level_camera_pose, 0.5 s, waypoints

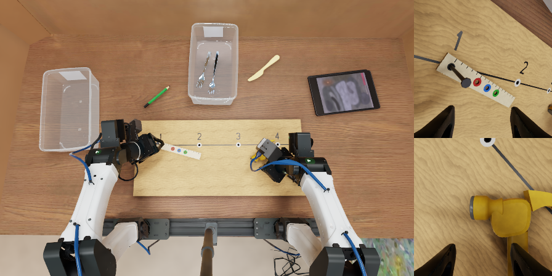R 194 846 82, -34 93 13, 63 12 77, 49. L -191 806 138, 45 85 28, 77 -53 35, 48. Camera 919, -2 98 20, 100 2 0
R549712270466593513563512577049 L452702284545585528577447535048

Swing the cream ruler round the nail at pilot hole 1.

R559708273470594518567507574050 L451702289505598518527481595048
